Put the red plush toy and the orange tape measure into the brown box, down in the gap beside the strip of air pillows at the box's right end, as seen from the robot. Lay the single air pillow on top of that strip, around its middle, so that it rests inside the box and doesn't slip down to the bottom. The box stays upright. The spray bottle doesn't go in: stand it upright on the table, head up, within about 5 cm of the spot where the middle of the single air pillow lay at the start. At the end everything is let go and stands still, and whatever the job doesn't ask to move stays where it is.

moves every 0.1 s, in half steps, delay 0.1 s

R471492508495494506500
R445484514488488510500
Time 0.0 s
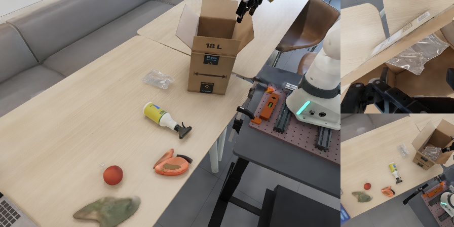C549 R583622492493598517427506432084e657509398

R416478519483482516500
R402476524478478516500
R399478526477476515500
R423484523482480509500
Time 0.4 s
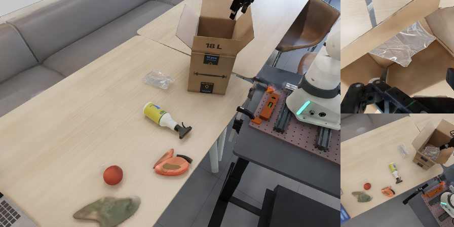C549 R572619493484598510432496427084e655509403

R421488518482480509500
R415488508479480510500
R403486504477476513500
R421488504482480509500
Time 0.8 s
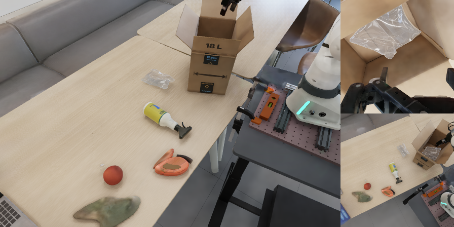C549 R560617494478597499439485422084e648507411

R419492501483482507500
R414494492483482507500
R405494484481480510500
R421496491485482508500
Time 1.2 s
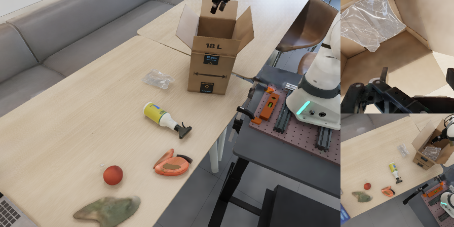C549 R549616492474596489447476419084e641507417

R424500485491484504500
R422504477497486501500
R413504464500486500500
R428502469500490500500
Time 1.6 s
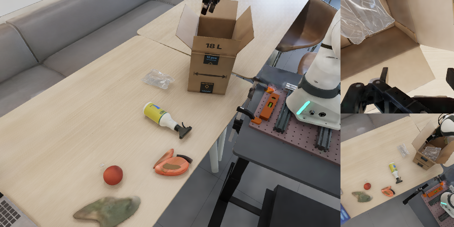C549 R538617489473595484453473416084e633508420

R428506465500492500500
R428510460500494500500
R421514452502494501500
R433512461
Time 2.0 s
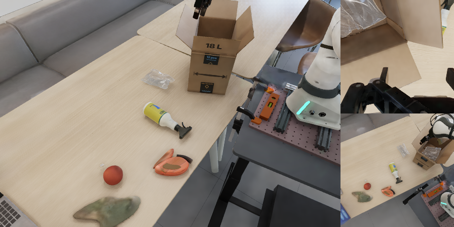C549 R529618482475595483459474413084e629509421

R434514454503496499500
R435518451503494499500
R431520442503494499500
R443516454
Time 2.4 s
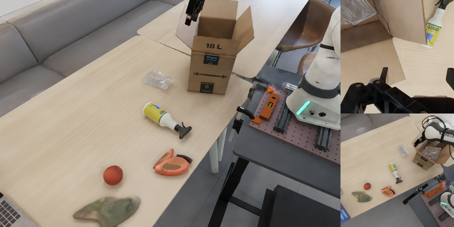C549 R520621474477596483463475411084e624509420

R444520451504496502500
R445522449504494500500
R442524438504494500500
R452520450
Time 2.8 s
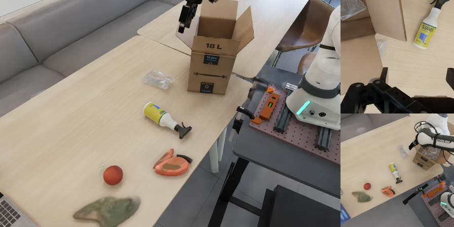C549 R513624465478596484467477409084e621510420

R451522447504496500500
R449524446504494500500
R444528439504494500500
R451524452504496500500
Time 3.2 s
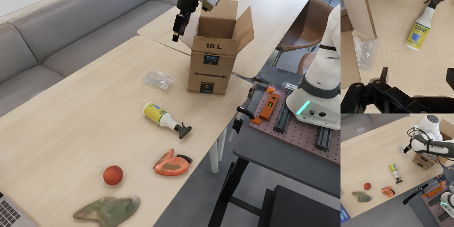C549 R507627455478596484470478407084e617511419

R450526449505494498500
R449528446505494498500
R445530440507492499500
R454526454507494499500
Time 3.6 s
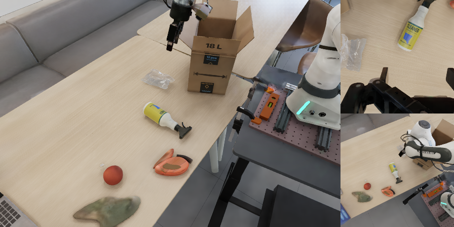C549 R501631445479597484474479406084e612512417

R453530451507494499500
R452532448507494499500
R447534441507492499500
R455528452505494498500
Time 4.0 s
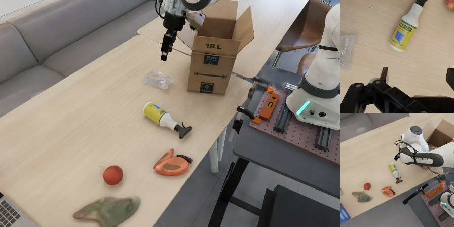C549 R495636436480597485478481404084e607514416

R452530448
R451534447
R445538440503498499500
R453532451
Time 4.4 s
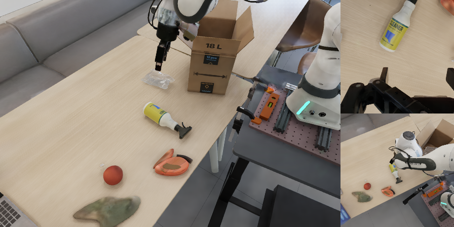C549 R490640427481597485481481404084e602517415

R452534448
R451536447501500503500
R446540438
R456534450
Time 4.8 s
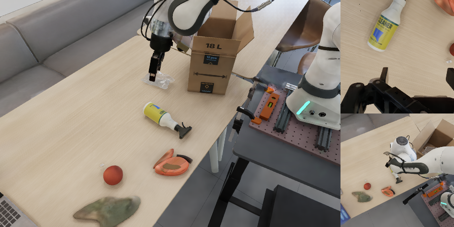C549 R485645417481597484482481403084e596520413

R454536445499500502500
R452538441
R448542435497502501500
R455536447
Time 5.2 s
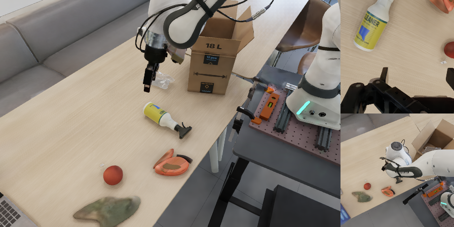C549 R480650408481597483483480403084e591524411

R454540445497502501500
R452542441
R447546432497502501500
R455538443
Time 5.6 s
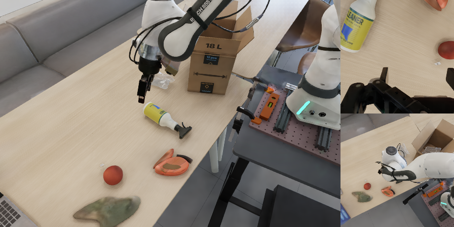C549 R475656399481597482483479404084e585528409

R454542440497500501500
R453544439
R449548433496502503500
R456540446
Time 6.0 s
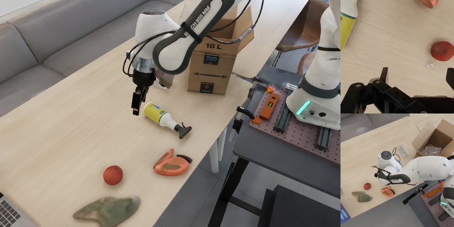C549 R471661390482596480484477404084e580534407

R456544441
R455546439497502501500
R450548431
R457540444498500504500
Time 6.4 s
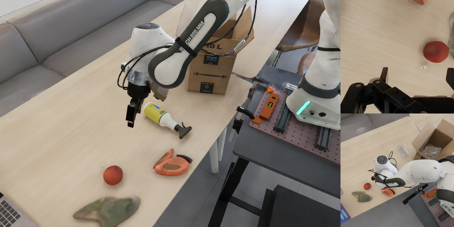C549 R467667380481596478484475405084e575540404

R455544443
R453548439498500504500
R450552431
R454544445497502501500
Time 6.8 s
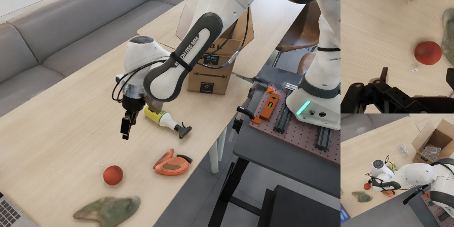C549 R462673371481595476485473405084e571546401

R454544445
R457542448
R459538449499500502500
R463536454
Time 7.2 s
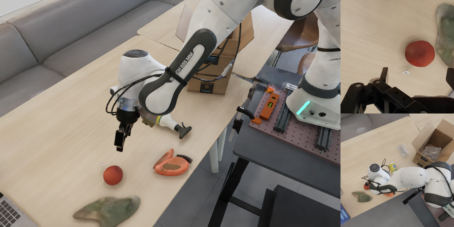C549 R458679362480595475485472405084e567554397

R468532461
R473526470
R476522476500502500500
R481518481
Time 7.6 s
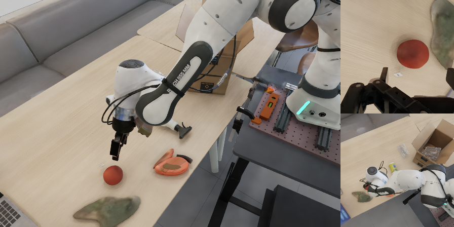C549 R454683356479594474485471406084e565560395

R484516483
R484516483499500497500
R487516482
R488514485
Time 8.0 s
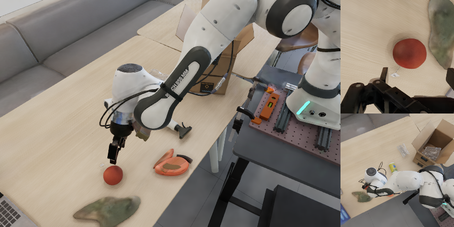C549 R453684354479594473485470406084e564563394

R490512488
R493510492
R496508495
R497506496
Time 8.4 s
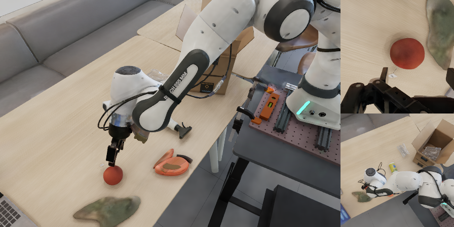C549 R452685353479594472485469406084e564565393

R498504499
R498504499
R498504499
hold
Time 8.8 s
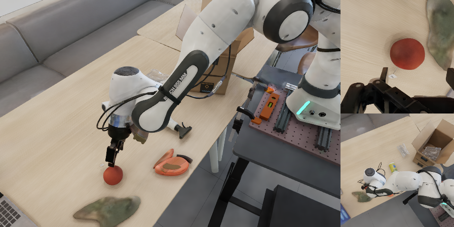C549 R451686352480594473485470406084e563566393

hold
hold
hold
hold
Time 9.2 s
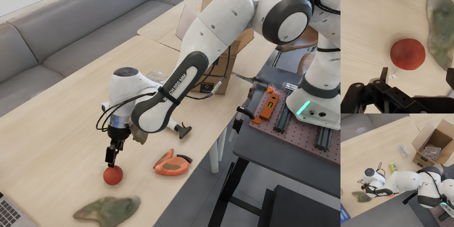C549 R451686352480594473485470406084e563567393

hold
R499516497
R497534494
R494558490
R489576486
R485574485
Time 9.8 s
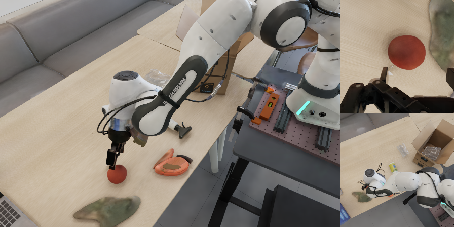C549 R452691352481594473485470406084e563570393

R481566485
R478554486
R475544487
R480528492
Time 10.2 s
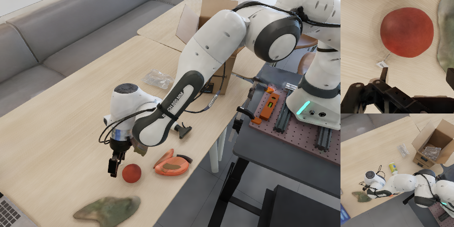C549 R451701350482595473485471406084e561579391

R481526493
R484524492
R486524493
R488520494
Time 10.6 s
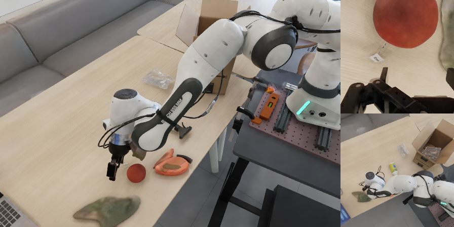C549 R449705348481594473485470406084e561585391

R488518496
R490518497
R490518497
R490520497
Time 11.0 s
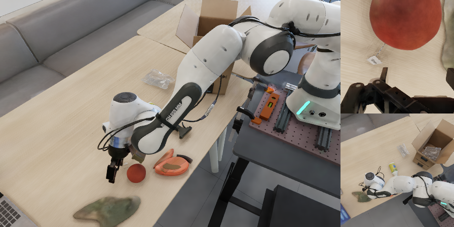C549 R449707347481594473485470406084e561589390

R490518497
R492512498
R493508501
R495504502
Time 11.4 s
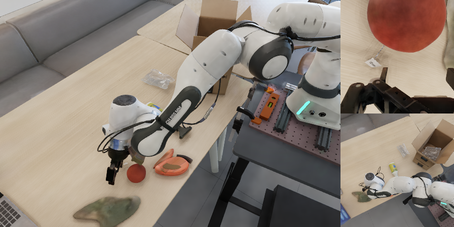C549 R448709347480594473485470406084e561592390

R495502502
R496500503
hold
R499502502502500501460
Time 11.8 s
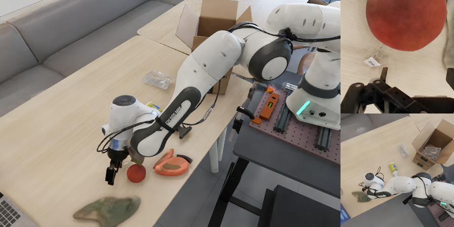C549 R448710347480594473485470406084e561593390

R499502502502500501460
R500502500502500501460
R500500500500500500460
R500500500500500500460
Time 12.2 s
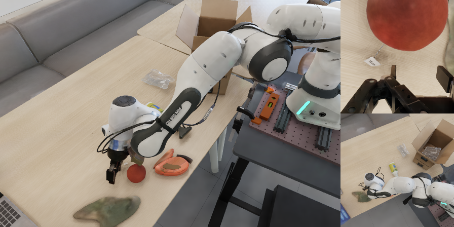C549 R448710347480594473485470406055e561593389

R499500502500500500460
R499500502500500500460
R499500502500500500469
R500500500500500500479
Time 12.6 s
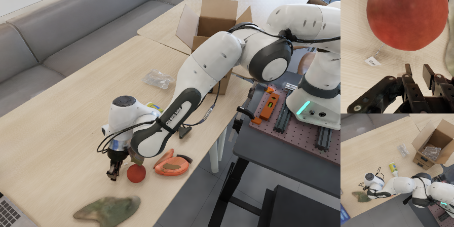C549 R447710347480594474485470406016e561593389

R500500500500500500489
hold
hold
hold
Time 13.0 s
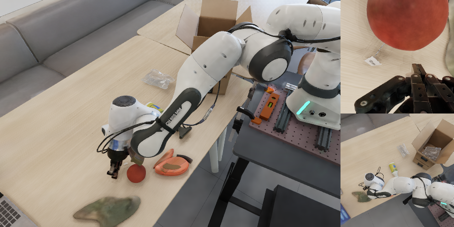C549 R447710347480594474485470406000e561593389

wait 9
R506482505499492497540
R511462510500486496540
R521432520499472493540
R534402526499460488540
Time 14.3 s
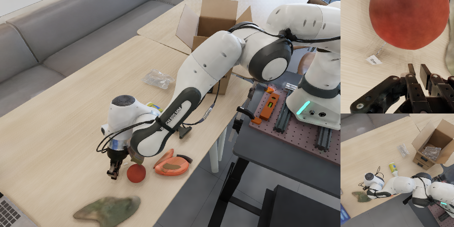C549 R447709347481595474487471405017e561592390

R559390530498452486540
R584388533499450484540
R599410527500454487540
R604434518500460487534
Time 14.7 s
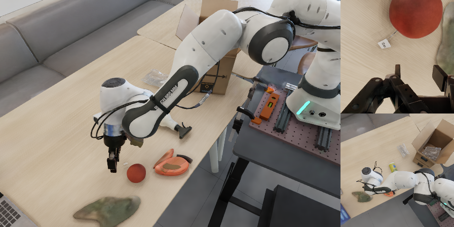C549 R450696352491596472504472404054e560582395

R600454511501466489525
R588468508500470491516
R576472506499476493506
R565474505498480495500
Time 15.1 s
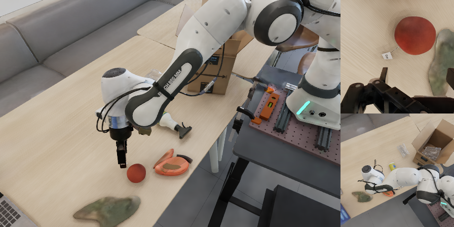C549 R459691354499596473516473405084e561571398

R558474505497482496500
R554474505499482497500
R550474503499484497500
R548474503499484497500
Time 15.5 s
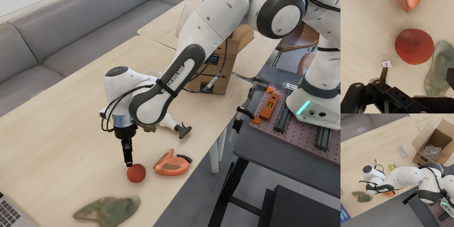C549 R464690355502596473521473406084e562567399

R546474502497486496500
R539476502497488496500
R533476501496490498500
R529478501496490498500
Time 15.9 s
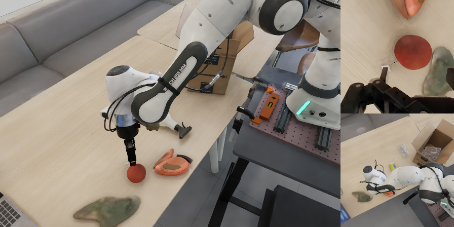C549 R466689356504596474523474406084e563565399

R528480499496490498500
R526480498498492499500
R524480497497492501500
R523484499498494499500
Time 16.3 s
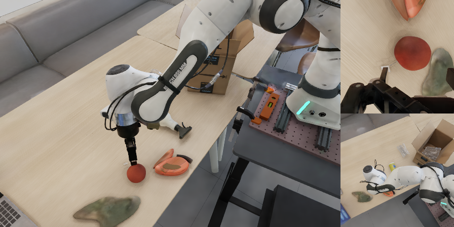C549 R467688356505596474525473407084e563564400

R521492502
R517502502
R511508501
R503508499
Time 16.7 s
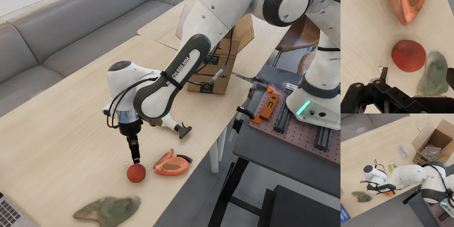C549 R470686356506596473527473408084e564561400

R496506498
R492502498
R490502497
R492502498
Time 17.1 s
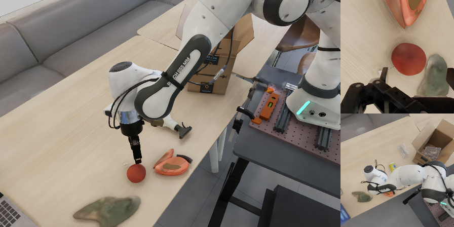C549 R471686356507596473527473408084e564560400

R493502496
R495502497
R495502497
R495502497
R496502498
R496502498
R496502498
R496502498
R496502498
R497504496
R497522494
R497540489
